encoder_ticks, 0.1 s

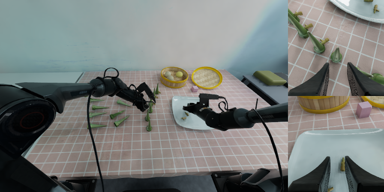R joints 19 95 -26 37 -33 -14, 362 -249 54, 80 -6 -59, -11 -99 -4, 23. L joints -25 105 -67 -49 36 81, 352 28 88, 19 -57 -80, -94 -34 1, 28. Camera 10 49 515, 69 -3 -72, -4 -100 0
2268,3131,1758,2471,1670,1892,23,1762,3238,1288,1485,2457,2968,28

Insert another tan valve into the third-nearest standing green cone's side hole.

2279,3146,1744,2553,1672,1848,23,1762,3238,1288,1485,2456,2969,30
